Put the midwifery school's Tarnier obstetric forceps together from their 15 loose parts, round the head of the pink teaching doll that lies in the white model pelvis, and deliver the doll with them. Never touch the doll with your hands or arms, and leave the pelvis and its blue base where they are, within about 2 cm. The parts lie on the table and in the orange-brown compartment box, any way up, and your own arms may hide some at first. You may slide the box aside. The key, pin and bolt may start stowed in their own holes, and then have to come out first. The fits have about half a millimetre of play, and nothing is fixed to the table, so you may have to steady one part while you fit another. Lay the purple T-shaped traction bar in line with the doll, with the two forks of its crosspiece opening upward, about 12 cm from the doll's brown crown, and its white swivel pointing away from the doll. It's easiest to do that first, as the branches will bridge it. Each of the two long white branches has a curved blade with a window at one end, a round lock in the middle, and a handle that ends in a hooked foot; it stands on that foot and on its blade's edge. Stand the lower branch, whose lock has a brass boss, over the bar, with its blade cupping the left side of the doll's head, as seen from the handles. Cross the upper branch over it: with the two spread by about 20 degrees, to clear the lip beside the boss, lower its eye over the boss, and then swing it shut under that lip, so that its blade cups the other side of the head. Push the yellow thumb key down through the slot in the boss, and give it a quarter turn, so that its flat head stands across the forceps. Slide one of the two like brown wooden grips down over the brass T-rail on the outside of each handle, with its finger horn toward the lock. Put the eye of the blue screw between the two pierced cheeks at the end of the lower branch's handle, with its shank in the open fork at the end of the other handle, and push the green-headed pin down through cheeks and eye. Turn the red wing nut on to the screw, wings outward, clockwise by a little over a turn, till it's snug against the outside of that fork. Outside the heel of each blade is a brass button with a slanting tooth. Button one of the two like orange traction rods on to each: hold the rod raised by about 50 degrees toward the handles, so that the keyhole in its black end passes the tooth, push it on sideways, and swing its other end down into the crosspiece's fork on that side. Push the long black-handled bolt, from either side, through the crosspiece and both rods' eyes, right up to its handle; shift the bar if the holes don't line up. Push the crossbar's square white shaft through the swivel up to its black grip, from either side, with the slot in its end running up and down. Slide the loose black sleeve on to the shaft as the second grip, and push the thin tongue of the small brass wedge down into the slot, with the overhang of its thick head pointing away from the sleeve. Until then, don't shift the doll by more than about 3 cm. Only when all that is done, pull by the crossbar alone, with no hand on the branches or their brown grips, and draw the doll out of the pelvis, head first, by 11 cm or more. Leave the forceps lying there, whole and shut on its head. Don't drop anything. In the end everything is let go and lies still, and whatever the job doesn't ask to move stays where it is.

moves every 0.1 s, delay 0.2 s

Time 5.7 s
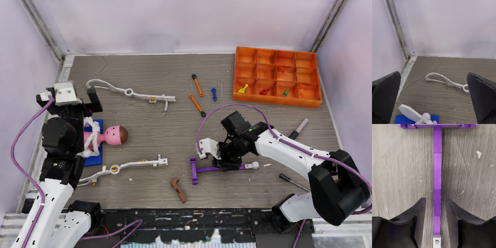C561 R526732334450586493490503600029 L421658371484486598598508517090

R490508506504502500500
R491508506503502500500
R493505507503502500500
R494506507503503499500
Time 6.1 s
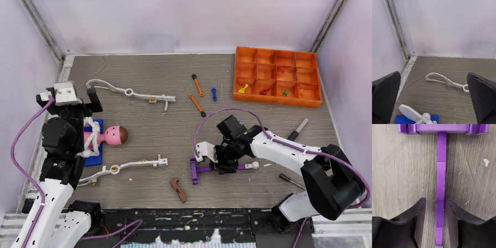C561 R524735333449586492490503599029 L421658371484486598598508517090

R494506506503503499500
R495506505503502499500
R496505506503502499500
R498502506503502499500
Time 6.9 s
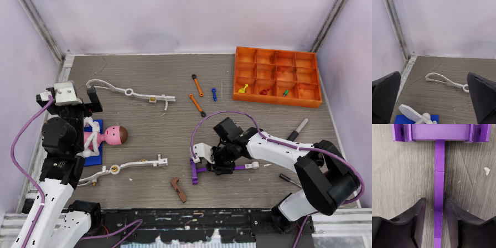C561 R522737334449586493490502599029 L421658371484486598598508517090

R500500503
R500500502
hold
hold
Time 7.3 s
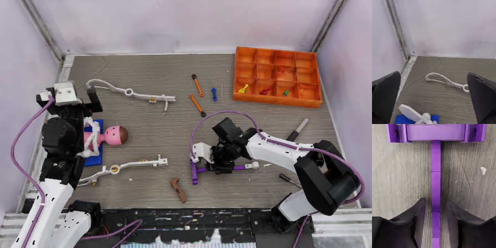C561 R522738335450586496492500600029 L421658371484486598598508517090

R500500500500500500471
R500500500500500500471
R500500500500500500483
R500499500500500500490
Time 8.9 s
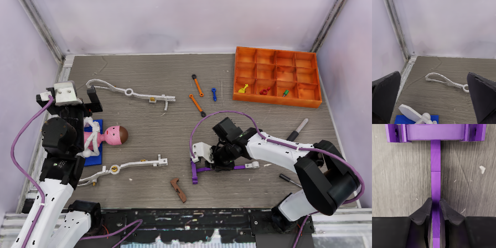C561 R521736336450587495492501600011 L421658371484486598598508517090

R472482535500498500490
R481488523
R481489524
R480489526
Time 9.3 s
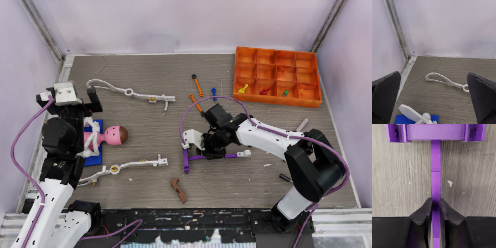C561 R514732345450586496492500600011 L421658371484486598598508517090

R473488534
R479489527501497501490
R480491526501497501490
R480493526500497501490
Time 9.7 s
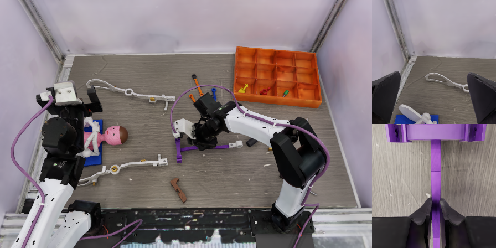C561 R507731354450587495492501600011 L421658371484486598598508517090

R474494534500497501490
R479495527501497501490
R482497524501497501490
R486498520500497501490
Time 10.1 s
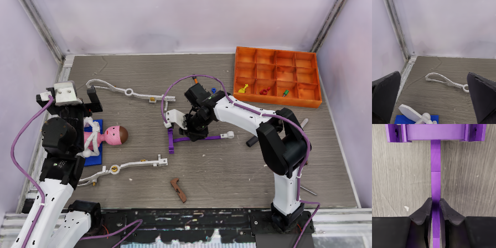C561 R499731364450587495491500600011 L421658371484486598598508517090

R483498523500497501490
R484498522501497501490
R488497517500497501490
R493495511
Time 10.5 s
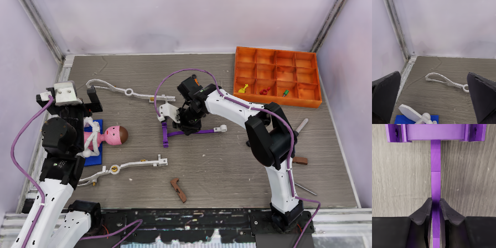C561 R494733370451587494490501599011 L421658371484486598598508517090

R495497508
R497499506
R496501506
R495501508501498502490
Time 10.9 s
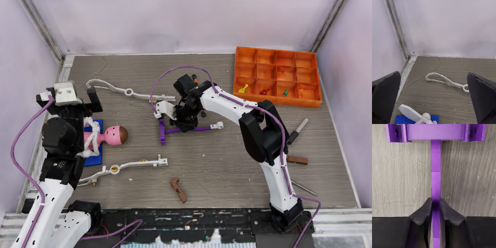C561 R492734372452587494489501599011 L421658371484486598598508517090

R495500509502498503490
R494499510502498503490
R494496510503498504490
R494495510502498503490
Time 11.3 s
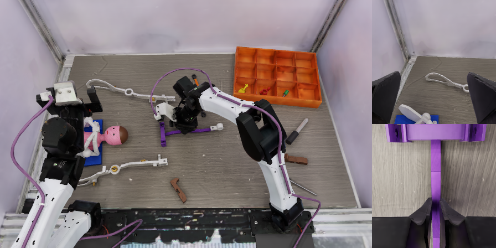C561 R492737372453588492489503599011 L421658371484486598598508517090

R495495508502499503490
R496495507502499503490
R497495506501499503490
R497494506501499503490
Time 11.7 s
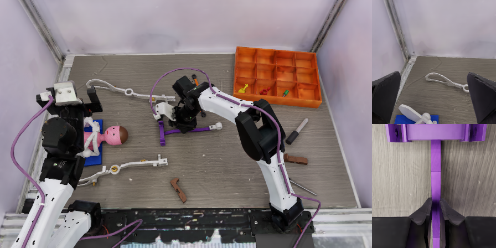C561 R492737373452587493488502599011 L421658371484486598598508517090

R497495505501499502490
R496495504501499502490
R497496502
R499497500
hold
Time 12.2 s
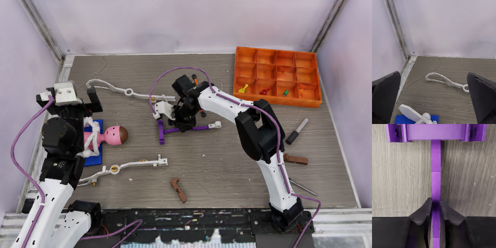C561 R491736374451587494487500599011 L421658371484486598598508517090

hold
hold
hold
R501502500
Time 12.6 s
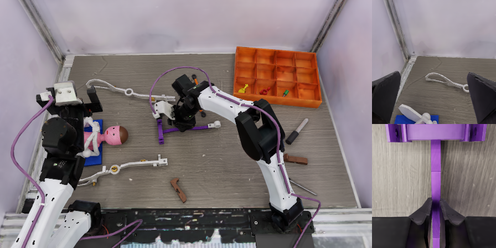C561 R490736374450587493487500599011 L421658371484486598598508517090

R501504500499500500490
R501506501
R501508500
R501507501
R501505502
R501504502
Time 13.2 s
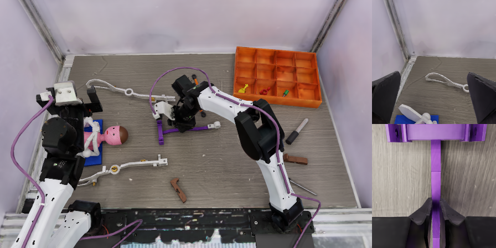C561 R490737374450586492487501599011 L421658371484486598598508517090

R501504502
R501504502
R501504502
R501504502
R502503501
R502502500
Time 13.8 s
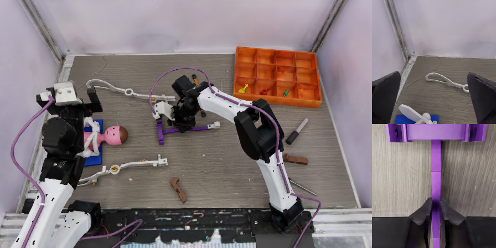C561 R490738374450586492487501599011 L421658371484486598598508517090

R501502499
R501502498
R501502498
R501502498
R501502498
R501501498
R501501498
R500500500
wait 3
R500500500500500500520 L501504501498501501460
R500500500500500500520 L503508502496501503460
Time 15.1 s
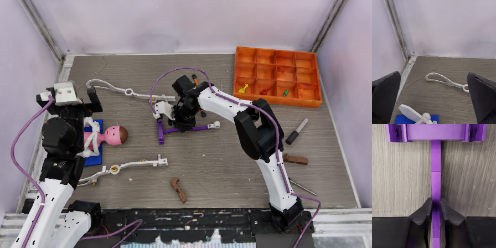C561 R490738375450586493487501599011 L421658371484486598598508517090

R500500500500500500518 L507519505490504507460
L511530507485506510473
R502497500 L514538507480509513478
R503495500 L516541506478511515490
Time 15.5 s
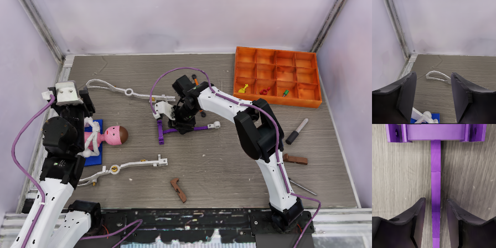C561 R490738375450586493487500599030 L422662372486491599598512515035

R508487500 L518540503478512516500
R513479500500501499500 L518537500479513516500
R521469495500504497500 L517530498482513514500
R527458491500506496500 L514526496484512512500
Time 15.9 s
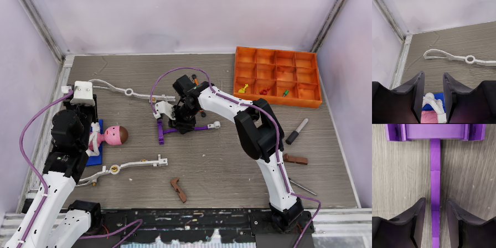C561 R491738375450586493487501599030 L425675373493511599597526504025

R530449488501508495500 L512521496486512510500
R534448484502510493500 L513517495487511509500
R538454481501512490500 L513517495488511509500
R542461477499514488500 L512518494488511509500
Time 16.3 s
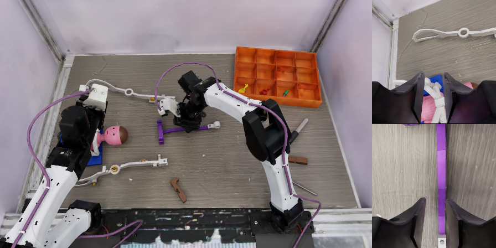C561 R497728373451587494491502600030 L429688372502531595592536487025

R535472481499512490500 L509512495491509507500
R537474481499513490500 L509511494491509506500
R539473479500514489500 L510510494491510506500
R543469476500515488500 L511513493489511506500
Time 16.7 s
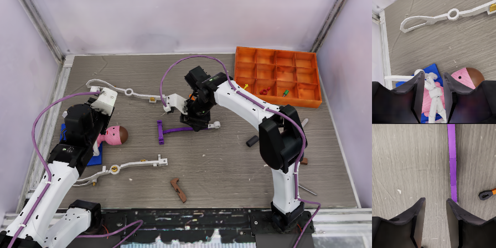C561 R505719368457590497500503600030 L431695370506542590588540475025

R536472481501513490500 L509510494491510505500
R537472480501513490500 L509511492491510505500
R539475478501514490500 L510511491491511505500
R544476473500515488500 L511513490489512506500
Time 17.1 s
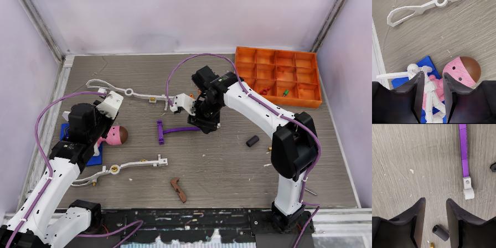C561 R514712363463593501510502600030 L433700368510552585584541464025

R537478477501512490500 L510509492491510505500
R527483486502509492500 L511513488488512505500
R518491492501506494500 L511517483486514506500
R513497495500505495500 L513522478483517507500
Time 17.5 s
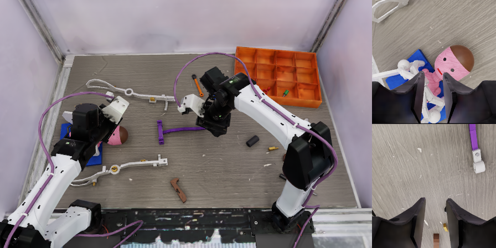C561 R522706357469595505519501598030 L434706365514562577578541453025

R512497496500504496500 L514526474480519507500
R511497497501504496500 L514525470479520506500
R510496497501504496500 L513523469479521505500
R508496498501503497500 L512520466479521504500
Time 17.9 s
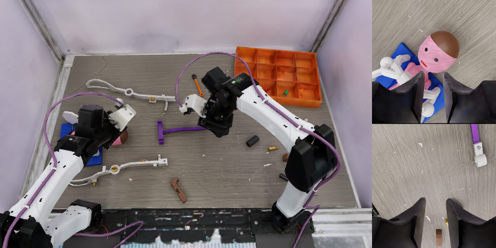C561 R523707356471596504520502598030 L437714358520576562568535435025

R505495498501502498500 L512519464478521503500
R503496499 L510511472484516502500
R501497500 L510508472485515501500
L509506473486514500500
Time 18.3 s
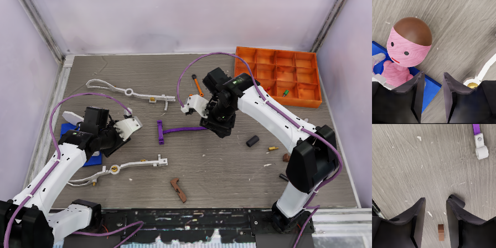C561 R525706356474596506523501597030 L439721350525587542554524419025

L509506474486514499500
R498500501 L508504479488511499500
R498500501 L507502480489510498500
R498500501 L507500482491509498500
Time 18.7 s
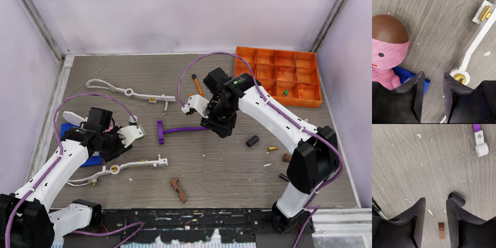C561 R526706356474597506523500597030 L440723343527592530546515412025

R498500501 L507499483491509498500
R498500501 L507499483491508498500
R498500501 L507499483491508498500
R498500501 L507499483492507498500
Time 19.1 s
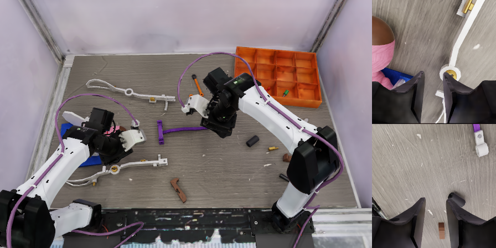C561 R526706356474597506523500597030 L441724340529593522540509409025

R498500501 L506499484492507498500
R498500501 L506498487493506498500
R498500501 L505498489494505498500
R498500501 L505497492496504498500
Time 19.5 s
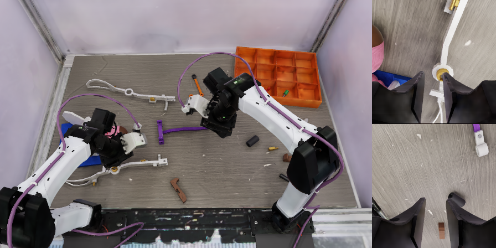C561 R526706356474597506523500597030 L441725338529594517537505407025

R498500501 L505496493497503498500
R499500501 L505496493497503498500
L504495493497502498500
L503496494497502498500
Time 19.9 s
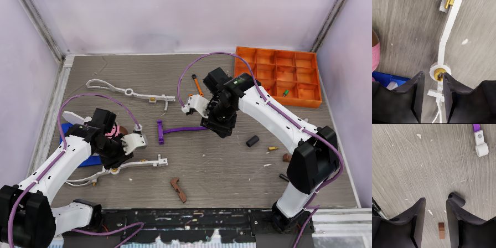C561 R526706356474596506523500597030 L441725337530594514535503406025

L502497496
L501499497
hold
hold
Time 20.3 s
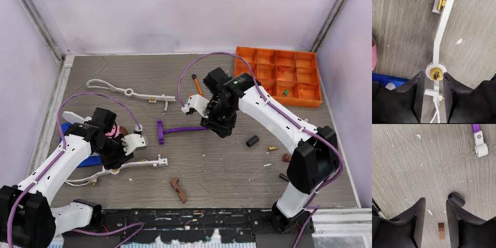C561 R525706356474596506523500597030 L442724335532594511533500406025

hold
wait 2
L502505502502500495500
L503509502504500491500
L505514502505500486500
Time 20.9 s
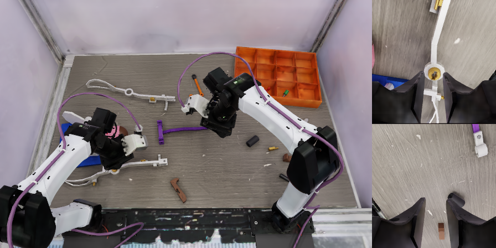C561 R525706356474596506523500597030 L443724335532594511533500405025

L505518502506499484500
L508517504506500488500
L510514506506501491500
L510512507505501495500
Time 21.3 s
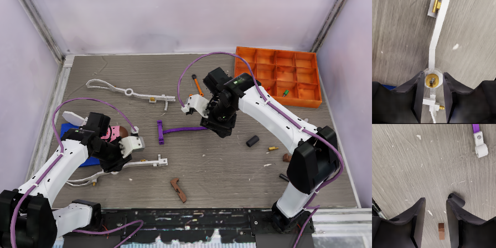C561 R525706356474596506523500597030 L443728334543589513534498406025

L509511506504501496500
L507511504502500498500
L507512502
L506513500
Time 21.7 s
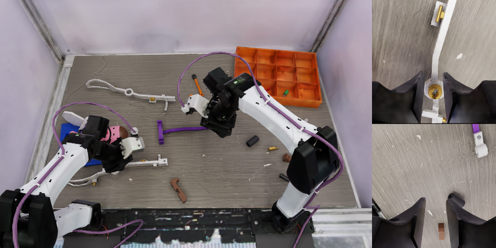C561 R525706356474596506523500597030 L445730336546587517533501406025

L506514499
L504512499
L503509499
L501507499
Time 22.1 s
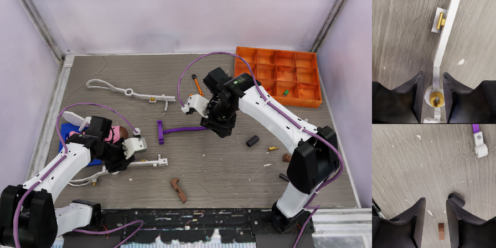C561 R525706356474596506523500597030 L447732337547587516532501405025

L500507498
L500507497
L500507497
L500506497
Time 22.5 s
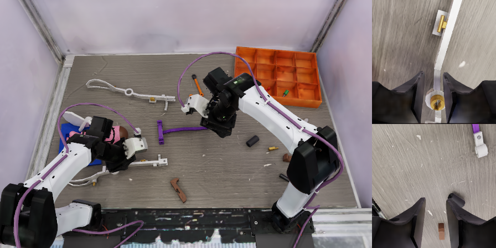C561 R525706356474596506523500597030 L447732337547587517532501405025

L500503499
L501501500
hold
L500501499500500500475
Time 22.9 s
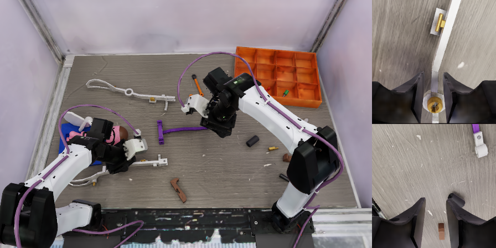C561 R525706356474596506523500597030 L447734337547587517534500406025

L499501499500500500475
L499501499500500500485
L499500499500500500492
L499500499500500500492
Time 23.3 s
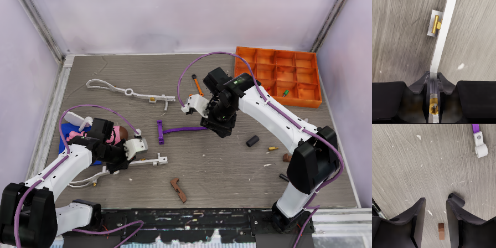C561 R525706356474596506523500597030 L447734337547587517534500406009

L499500499500500500492
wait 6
R504494495 L500498499
R508488489 L500495499
R515479480 L500490499
R521470471 L500484499
R526464464 L500478500
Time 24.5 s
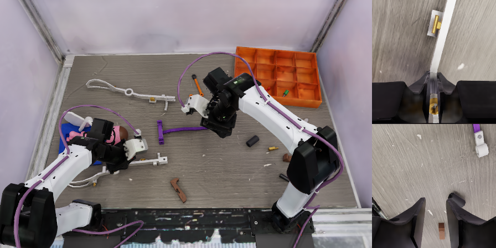C561 R526705355474596505523501597030 L447734336547587517534500406009

R522473469 L501478504
R516487478 L503465510
R510499486497500498500 L506454513503500499492
R506504491497500498500 L507447513504500498492
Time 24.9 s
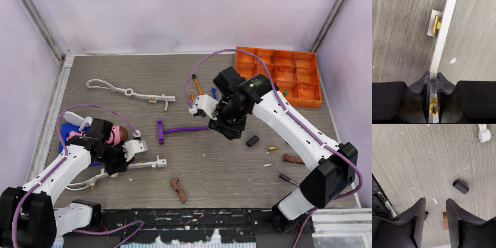C561 R531695348472596509523498597030 L447731334546588514534497406008

R505503493497500498500 L513445513503500497492
R505503493497500498500 L518448509501500496492
R505503493 L522449507498500495492
R504503495 L526450507497499494492
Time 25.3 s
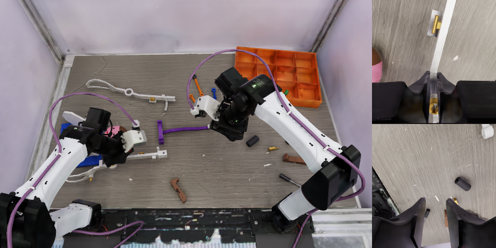C561 R532695347473596508523499597030 L449718338548586516533500405008

R503502497 L528451506496498493492
L530452504496498492492
L532452505496498492492
L534452506496498492492
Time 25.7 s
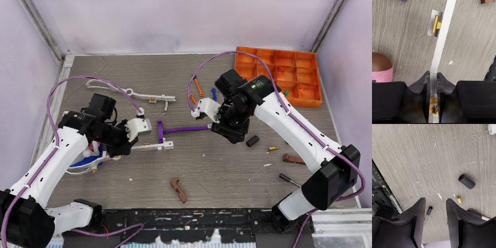C561 R532696346474596505523501597030 L456705340551585514532496405008

L535453506496499492492
L536462515497498493492
L537471523497497495492
L536479528498496496492
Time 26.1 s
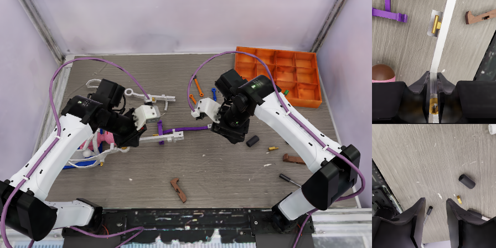C561 R533696346474596505523501597030 L465694342554583511532492405008

L530492534500496498492
L523500538503496499492
L519506544506496500492
L518510549509496501492
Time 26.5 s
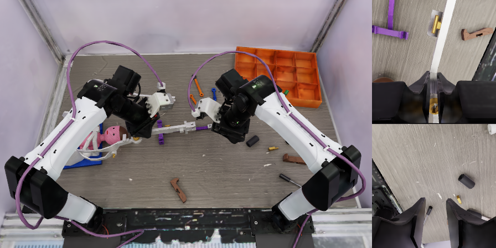C561 R533696346474596506523500597030 L473695349554584506533485407008

L517512551511496502492
L515513552512496502492
L515515551513496502492
L514517550513496501492
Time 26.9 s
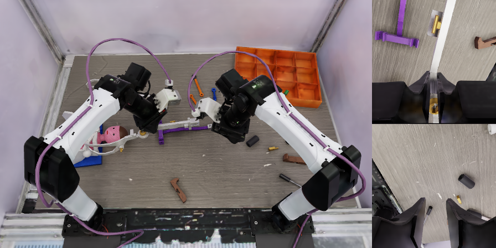C561 R533696346474596506523500597030 L476704358549587506536486408008

L514519548513496501492
L509524541512497500492
L504528534510497500492
L500529527508498499492
